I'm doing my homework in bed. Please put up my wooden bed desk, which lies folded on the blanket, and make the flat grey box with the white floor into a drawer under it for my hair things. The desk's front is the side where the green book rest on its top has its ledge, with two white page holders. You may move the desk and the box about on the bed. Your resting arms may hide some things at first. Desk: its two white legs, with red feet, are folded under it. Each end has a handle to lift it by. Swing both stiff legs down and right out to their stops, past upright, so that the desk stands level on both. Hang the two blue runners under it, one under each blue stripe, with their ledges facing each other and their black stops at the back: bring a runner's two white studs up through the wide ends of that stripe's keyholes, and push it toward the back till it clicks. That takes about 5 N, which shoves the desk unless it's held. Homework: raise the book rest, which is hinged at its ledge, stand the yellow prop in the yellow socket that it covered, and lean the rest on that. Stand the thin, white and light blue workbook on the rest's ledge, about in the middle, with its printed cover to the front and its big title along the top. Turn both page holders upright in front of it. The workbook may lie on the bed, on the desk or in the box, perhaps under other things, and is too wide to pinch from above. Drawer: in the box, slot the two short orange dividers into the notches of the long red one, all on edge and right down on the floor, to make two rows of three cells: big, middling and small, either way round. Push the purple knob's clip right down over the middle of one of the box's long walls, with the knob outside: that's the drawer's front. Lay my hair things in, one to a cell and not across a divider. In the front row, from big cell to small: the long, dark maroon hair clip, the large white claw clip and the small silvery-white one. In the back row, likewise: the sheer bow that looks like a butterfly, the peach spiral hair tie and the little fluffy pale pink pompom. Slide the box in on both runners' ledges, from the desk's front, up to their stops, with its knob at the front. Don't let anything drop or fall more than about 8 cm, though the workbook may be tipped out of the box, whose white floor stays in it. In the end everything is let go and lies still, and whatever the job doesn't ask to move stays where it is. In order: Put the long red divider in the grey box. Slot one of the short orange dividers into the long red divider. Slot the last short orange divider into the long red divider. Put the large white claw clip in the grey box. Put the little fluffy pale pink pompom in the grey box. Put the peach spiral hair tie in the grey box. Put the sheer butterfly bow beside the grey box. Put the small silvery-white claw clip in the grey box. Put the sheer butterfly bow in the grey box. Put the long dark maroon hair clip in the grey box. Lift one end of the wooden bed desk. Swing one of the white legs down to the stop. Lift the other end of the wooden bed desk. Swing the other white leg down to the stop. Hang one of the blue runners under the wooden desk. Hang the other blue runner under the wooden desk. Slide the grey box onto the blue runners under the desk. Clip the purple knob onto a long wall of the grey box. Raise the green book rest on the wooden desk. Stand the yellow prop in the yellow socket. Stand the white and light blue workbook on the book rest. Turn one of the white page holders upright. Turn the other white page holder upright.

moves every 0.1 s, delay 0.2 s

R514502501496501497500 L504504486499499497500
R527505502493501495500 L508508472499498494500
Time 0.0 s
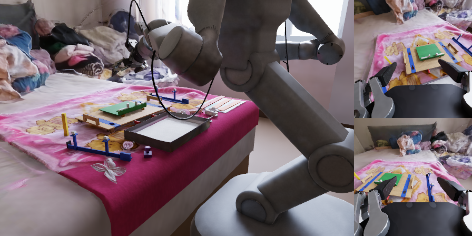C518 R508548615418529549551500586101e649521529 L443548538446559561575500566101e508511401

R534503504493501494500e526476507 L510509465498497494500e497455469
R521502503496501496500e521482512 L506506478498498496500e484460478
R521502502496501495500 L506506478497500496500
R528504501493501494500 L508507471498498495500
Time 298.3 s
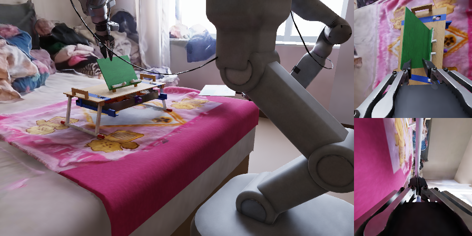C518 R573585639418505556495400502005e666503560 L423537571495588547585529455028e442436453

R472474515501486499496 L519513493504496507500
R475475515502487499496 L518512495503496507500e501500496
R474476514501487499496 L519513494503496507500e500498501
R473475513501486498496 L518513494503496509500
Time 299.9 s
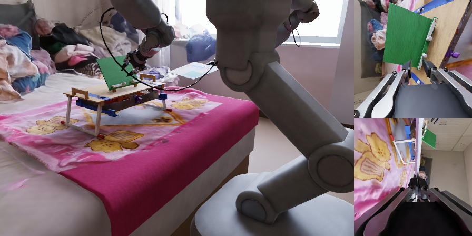C518 R534553654403521486481403487005e650483609 L442554565440558555565576491028e438454471

R478480504504489499496 L517515496502497506500
R478479504505488497496e469468532 L508512496
R473480499505484495496
R477480500504487497496e462464530 Le502491512
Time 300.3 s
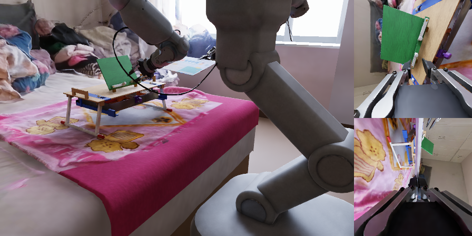C518 R527549653408526471479404480005e641476618 L447557564432550553558582498028e439462482

R473474502507484495496e452456533 Le502489514
R469469501510480494496e437445535 L499498500
R475472503509483495496e446451528
R474469505512481494496e442449525
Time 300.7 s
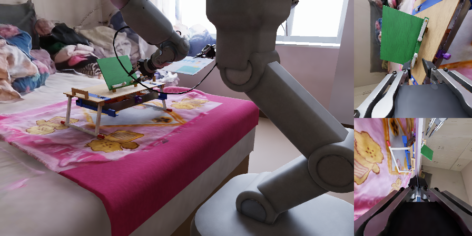C518 R518546650414529459480405476005e628467627 L447557564432550554558582498028e439461485

R472467505513480494496e438450520 Le502491512
R480475505509487497496e457466511 Le503490514
R481483499508489498496 L501499501
R481489492508486496496
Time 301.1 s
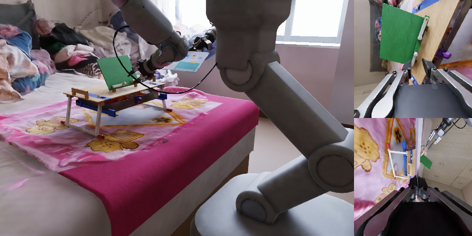C518 R507535649427539444482410460005e609454634 L447557564432550554558582498028e440460486

R478483493505489499496
R479484494505490500496e466483501
R479488490508486498496e458480499 Le502494509
R470482484510482499496 Le502494509
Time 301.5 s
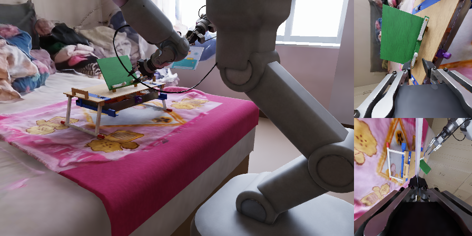C518 R502533646438548437485415450005e595448635 L447557564432550553558582498028e440459488

R470481485511483500496
R472485484511484500496
R471483481510483500496e456479488
R471485480510483501496e455479485
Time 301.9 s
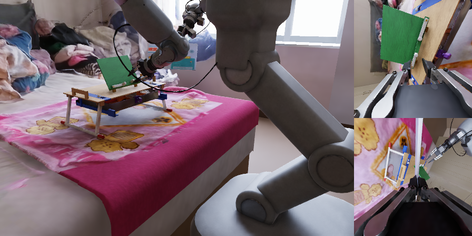C518 R490527639456559432498424435005e579441633 L447557564432550554558582498028e440458490

R473487481511483501496
R475488480511484502496
R473488478511484503496
R483491486506490502496
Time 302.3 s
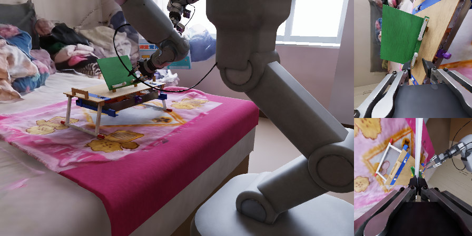C518 R479523631472569433516435426005e564434628 L447557564432550553558582498028e440457490

R483492484506490503496 Le502497506
R480493482510486504496e478483483 Le502496506
R483491481506489503496e481485485
R485492482506490503496
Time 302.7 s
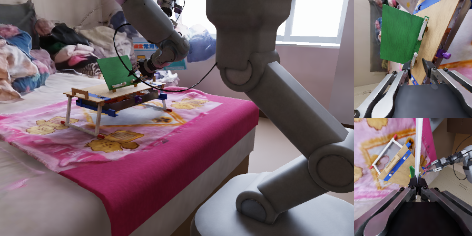C518 R471520624480576438532445423005e556430623 L447557564432550553558582498028e441457491

R483496481509487504496
R484493480505490503496
R485493480505490504496
R482496479509487506496
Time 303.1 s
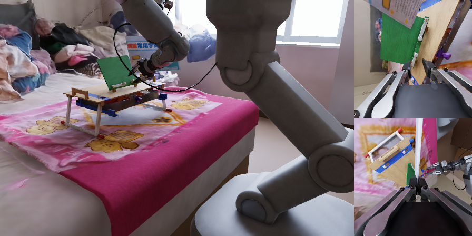C518 R464518617485580442545454424005e549425617 L447557564432550553558582498028e441456491

R485494478505490504496
R486495479505490504496
R482498478508487507496
R485495477505490505496e496497495
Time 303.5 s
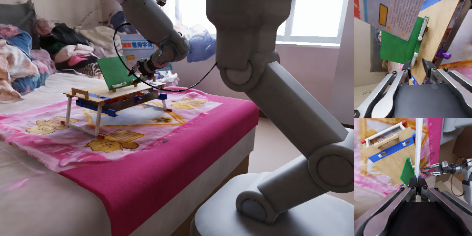C518 R458518611487585449558465427005e545422613 L447557564432550553558582498028e441456491

R487496478505491505496e499498498
R481498475506488508496
R486497474504489505496
R486497476505494505496
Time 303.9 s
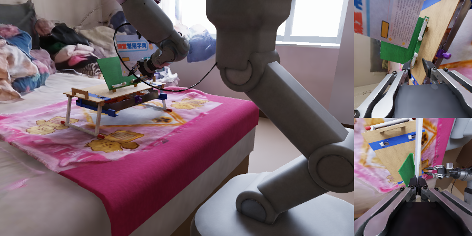C518 R451517602486588455572478434005e544420611 L447557564432550553558582498028e441456491

R482499476507496508496e505495500
R482498467506495508496e504497501
R490498475503496505496
R493500482502498502496
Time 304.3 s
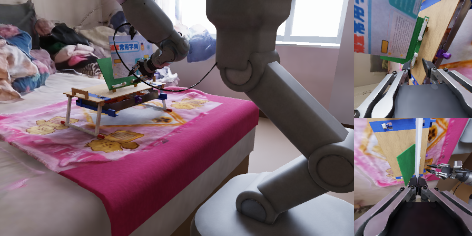C518 R443517592480590462578491438005e543418609 L447557564432550553558582498028e441456491

R491500484
R491499481501499501496e496507501
R492500486e498509504
R493500487499499502496
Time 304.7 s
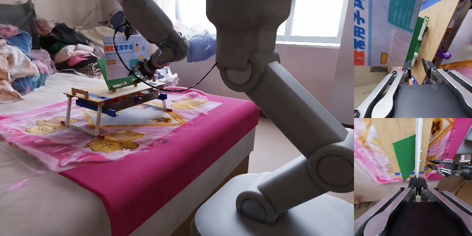C518 R440518586478591465578495438005e542418609 L447557564432550553558582498028e441456491

R494500491
R497500491
R496499491501499500496
R496499492
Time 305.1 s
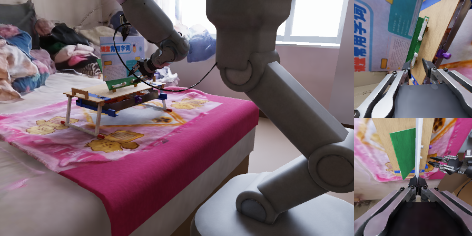C518 R437518583476590464579496438005e541420609 L447557564432550553558582498028e441456491

R496499492e499505502
R497499495e501506505
R498499496
R499498499
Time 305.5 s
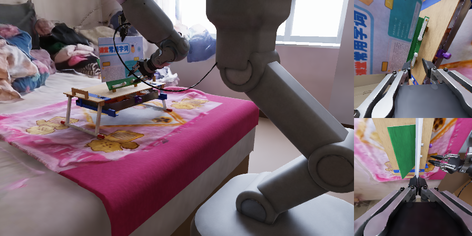C518 R436518580477591465579496439005e540421609 L447557564432550553558582498028e441456491

R499498500
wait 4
R499505499502499501496
R498510498503499500496
R500512495502499499496
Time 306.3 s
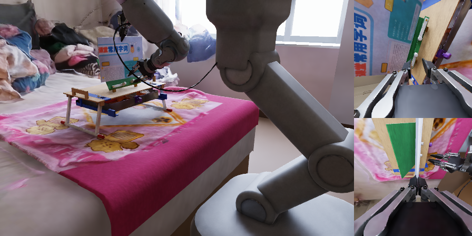C518 R435519580476591466579498439005e539422609 L447557564432550553558582498028e441456491

R500509498
R502507500
R502507499
R503507499
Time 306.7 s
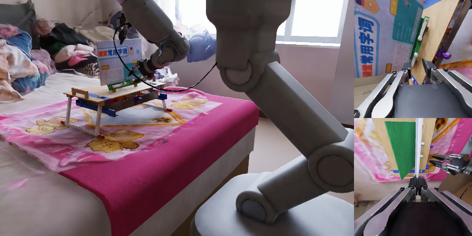C518 R435522579477592467580498440005e538423609 L447557564432550553558582498028e441456491

R504508499
R504508499e502507506
R503507499e502508506
R501504499
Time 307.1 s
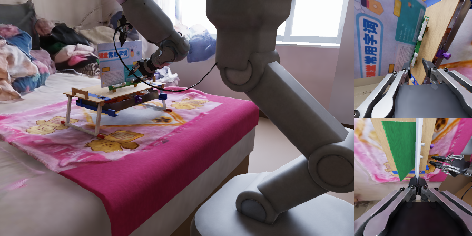C518 R436524578477592467580498440005e538424609 L447557564432550553558582498028e441456491

hold
hold
hold
R500501500501500500527
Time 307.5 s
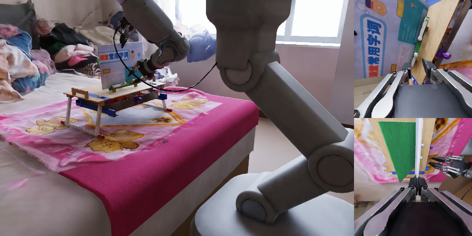C518 R436525578477592467580498440005e539425610 L447557564432550553558582498028e441456491

R500500500501500500527
R501500499500500500522
R501501499500500500507
hold
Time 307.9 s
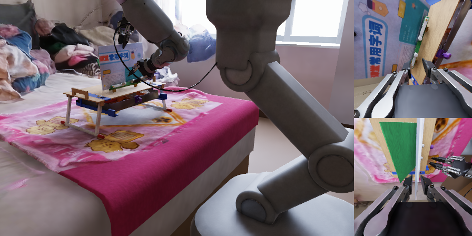C518 R436525578477592468580499440029e539425610 L447557564432550553558582498028e441456491

hold
hold
hold
R492503507
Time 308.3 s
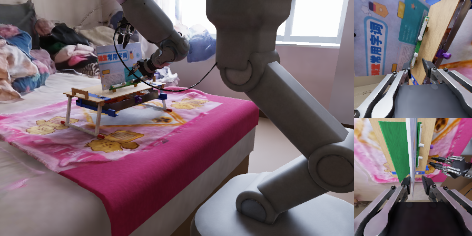C518 R436525578477592468580499440030e538426610 L447557564432550553558582498028e441456491

R484506513
R479508517
R479508517
R479508517
R479509517e484524495
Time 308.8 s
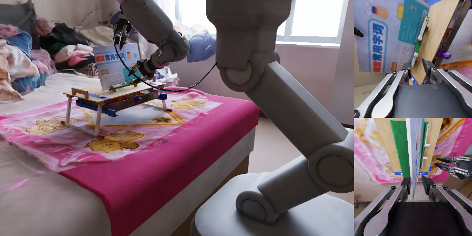C518 R430528583477592467580498440030e533431607 L447557564432550553558582498028e441456491

R479509518e484527494
R478507515
R488495512
R499484511
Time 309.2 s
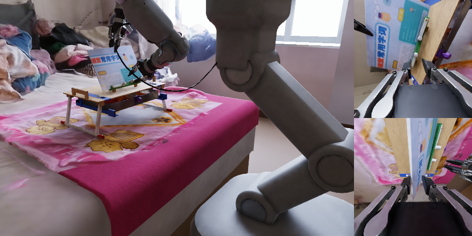C518 R422531589478592467580498440030e528437605 L447557564432550553558582498028e441456491

R505477511
R507477511e511492510
R516482514502499502500e524489521
R522484515503499505500
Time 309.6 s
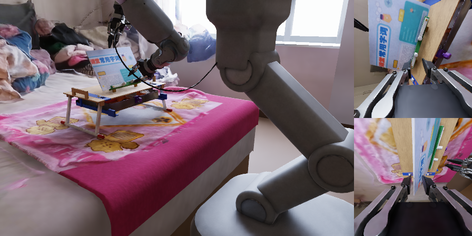C518 R423524594477592468580499439030e530436606 L447557564432550553558582498028e441456491

R526487515503499504500
R519491506502499502500
R515494505502499502500
R515494506502499502500
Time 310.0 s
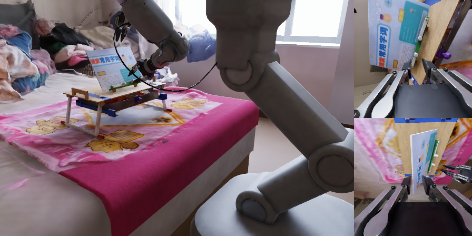C518 R431519601472592472579505439030e541431614 L447557564432550553558582498028e441456491

R514494508502500502500
R512495506502500502500
R510497505
R508497504501499501500
